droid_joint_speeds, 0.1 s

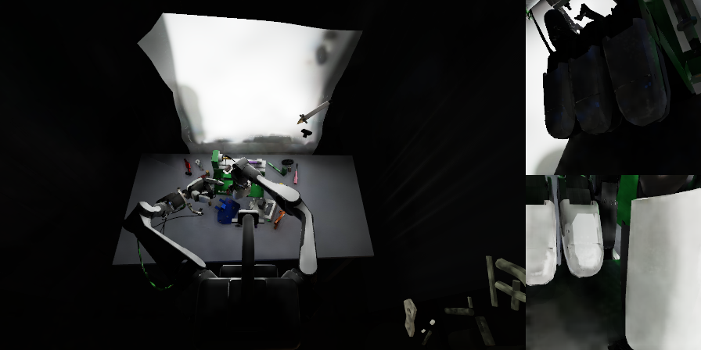R joints -14 -118 119 4 -83 133, 532 69 68, 80 -16 -57, 58 -1 82, 7, tips 40 89 65, 42 54 71, 26 76 4, 40 74 -8, 53 73 -26. L joints 65 -68 90 -163 66 115, 395 160 183, -8 -71 70, 85 -42 -33, 89, tips 31 -132 73, 32 -18 78, 20 -73 12, 33 -72 -2, 47 -71 -16. Camera -172 -18 1301, 51 -3 -86, -1 -100 2

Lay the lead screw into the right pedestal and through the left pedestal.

[0.03, -0.05, 0.04, 0.00, -0.03, 0.01, 1.00, 0.000, 0.000, 0.000, 0.000, 0.000, 0.000, 0.000, 0.000, 0.000, 0.000, 0.000, 0.000, 0.000, 0.000, 0.000, 0.00, 0.00, 0.00, 0.00, 0.00, 0.00, 0.00, 0.000, 0.000, 0.000, 0.000, 0.000, 0.000, 0.000, 0.000, 0.000, 0.000, 0.000, 0.000, 0.000, 0.000, 0.000]
